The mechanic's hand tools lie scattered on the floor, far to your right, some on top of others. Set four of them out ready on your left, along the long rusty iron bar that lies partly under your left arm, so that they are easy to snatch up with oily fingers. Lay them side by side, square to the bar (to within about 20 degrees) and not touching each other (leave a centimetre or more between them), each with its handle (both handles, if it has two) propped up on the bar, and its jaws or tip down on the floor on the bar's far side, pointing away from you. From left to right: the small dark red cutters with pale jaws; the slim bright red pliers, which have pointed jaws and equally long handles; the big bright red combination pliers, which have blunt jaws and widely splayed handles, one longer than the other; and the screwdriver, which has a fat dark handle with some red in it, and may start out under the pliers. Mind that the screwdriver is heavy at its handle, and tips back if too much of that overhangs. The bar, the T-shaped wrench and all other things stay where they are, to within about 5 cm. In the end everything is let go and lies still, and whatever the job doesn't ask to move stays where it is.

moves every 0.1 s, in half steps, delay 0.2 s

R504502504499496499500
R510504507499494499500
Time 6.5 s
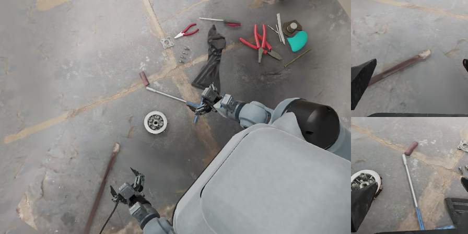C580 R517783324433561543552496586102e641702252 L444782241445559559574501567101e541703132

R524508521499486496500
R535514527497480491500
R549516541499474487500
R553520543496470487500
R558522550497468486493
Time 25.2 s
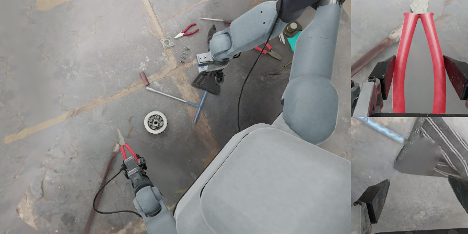C580 R549807350505600495474506596076e593655357 L448810257463578550584506553058e522724145

R548508537503464497500e484476504 L465502467500486500490e483494486
R548506537504462499500 L466502469500488500490
R551506537503464500500 L468502470500486500490
R552506536501464499500 L465502467500486500490
R551506540503464497500 L468502467501486499490e486496489
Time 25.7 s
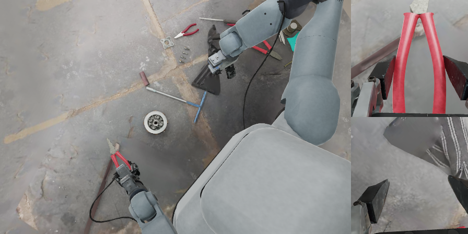C580 R559809357506600499442505581076e591651358 L439811249457578545577506563058e521723144

R549506539503462497500 L466504466501486499490e480494486
R548506537501462499500 L466504469500488500490
R549506539503464500500 L468502470500488500490
R551506540504464499500 L463500469500486500490
R551506537503464497500 L463502469500486500490e485498493
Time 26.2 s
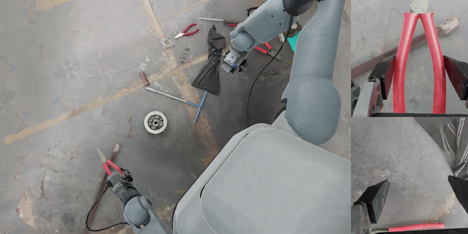C580 R570811365506600502417504555076e592649357 L431812241453579540569505572058e520723143

R551506537501462499500e511500497 L465502467500486500490e477498489
R548506540503462500500e514502497 L463500469500488500490
R552508539503464500500 L466502471500486500490
R552508536503464500500 L462500467500486500490
R555506536503464497500 L465502470501486499490e482498493
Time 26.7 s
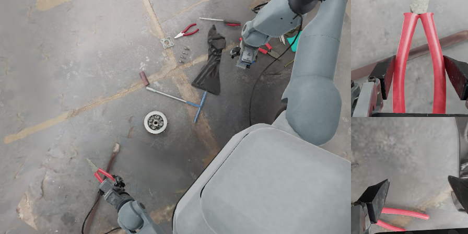C580 R580812373503600505403502523076e593648357 L422812232449579533560505580058e518722142

R555506536503462497500 L462502467500486500490e476498490
R553506537501462499500e514510497 L462500470499488501490
R556506537501464499500e523512495 L466502471500486500490
R553506537503464500500 L463502469501486501490
R551506537503462500500 L465502467501486499490e479498493
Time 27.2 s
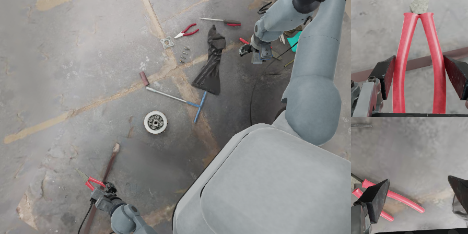C580 R591814380500600506401501487076e593650357 L414813224446580527549504587058e515723142

R556506537503464497500 L465502467500486500490e473496490
R556506540503464497500e516518496 L461498469500488503490
R555506539501462499500e520522495 L466502471501486499490
R555506539503464500500 L463504469500486500490
R552506541504462499500 L468508476501488501490e476500496
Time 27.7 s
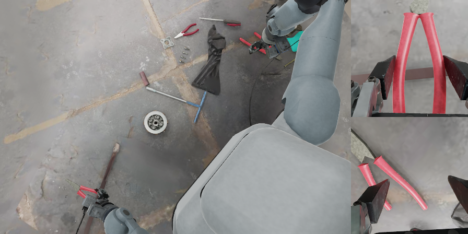C580 R602816387496600506412500453076e595654357 L406814216444580520538503592058e512723142

R552506539501462499500 L476516479500490500490e472496491
R555506539501462499500e504532496 L480522483499494501490
R551514537503468497500e504540496 L489526491
R537520531504478499500 L494528494
R522518520503486497500 L497518500500498500490
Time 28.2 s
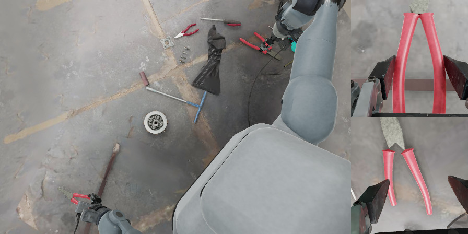C580 R612819394493600505431499427076e595662356 L400818210442580516531503595058e508724142

R514516514501494499500 L499512501e480496494
R508518511501496499500 L499510504e477494489
R508518511 L499510501
R507514510 L500506503
R507512510501498499500 L499506501
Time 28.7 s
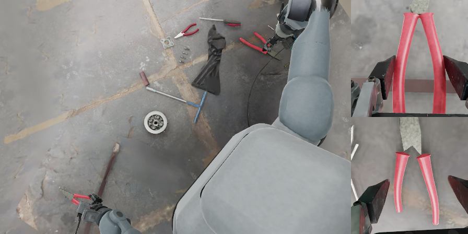C580 R615824396493600505437500423076e594669355 L400822210442580515530504595058e505724142

R506512509 L499506504
R503512509 L499506504
R503508509 L499502504e487496493
R504504507 Le487494493
R504500507
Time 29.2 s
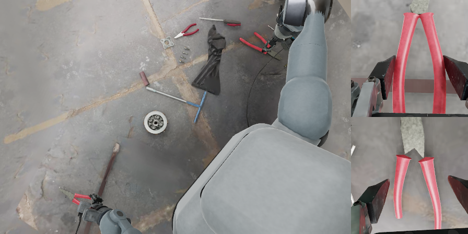C580 R615827396493600505437500422076e593674355 L400824210442580515529503596058e504724142

R503498509
R501498507
R501498507
R501498507
R503498506
R503498506
R503500506
R503500506
R503498506
R501498504
R501498504
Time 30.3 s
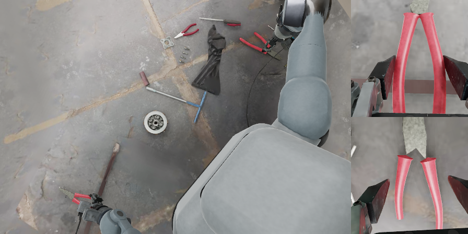C580 R615827397493600505437500422076e592675354 L400824210441580515530503595058e503724142

R501498504
R501498504
R501498504
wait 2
R503508503 L500508500
R503514503501500501500 L499516501
R501524499 L500528500
R501530499 L503534500
R500526500 L504530499
R501518501 L503522500
R501510501501500501460 L500512500500500497518
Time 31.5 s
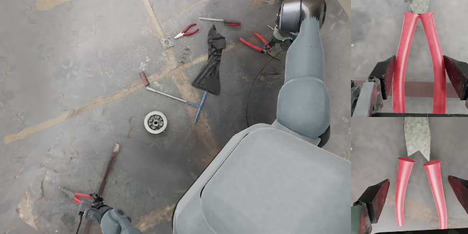C580 R616833397493600506437500422076e592680353 L399829210441580515530503595058e502725144

R500504500501500501460 L503506500501500499518
R501502499500500500460 L503504500500500500515
R501502499500500500460 L504506496499500499505
R501502499500500500460 L507498496
R501502499500500500460 L506490497
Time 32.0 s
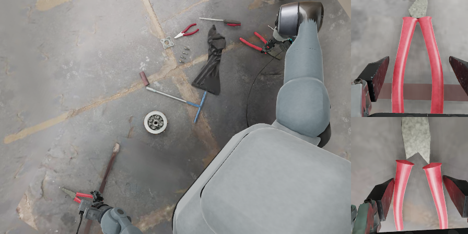C580 R616834397492599506437500422063e592682352 L398830211441579516530503595074e501725144

R501494499 L506470497
R501484499 L504456496
R500464500 L503448497
R501452501 L504446499
R500456500 L504464499
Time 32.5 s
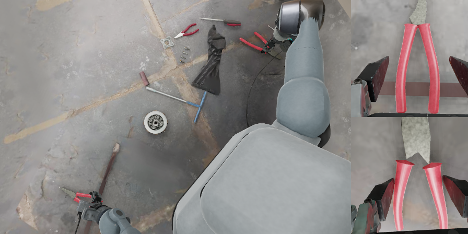C580 R616830397493600506438500422063e592679353 L399821211442580515530503595074e502724141

R497470497 L504484499e489486480
R497478497 L506496494e485486481
R499482499 L509498497
R501484499 L511500500
R500490497 L507502499
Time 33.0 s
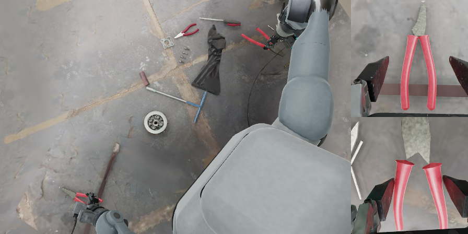C580 R616822397492599506438500422063e594669355 L398815211441579516530503595074e501721138

R500488497 L507504496e489490489
R501486499 L507506496e486490489
R503486500 L506506497
R501492499 L508506500
L506506497
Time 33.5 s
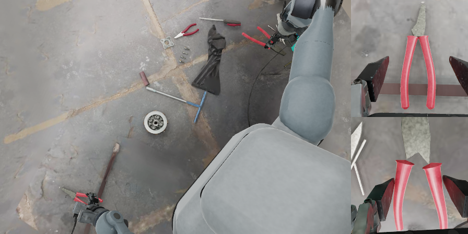C580 R616819397492599506437500422063e596665355 L398815211441579516530503595074e499720136

L506506497
L506506497
L507506499
L506506497
L504504499
L504504499
L504504499
L506504497
L506504497
L504504499
L504504499
L504504499
L504504499
L504504499
L503502497
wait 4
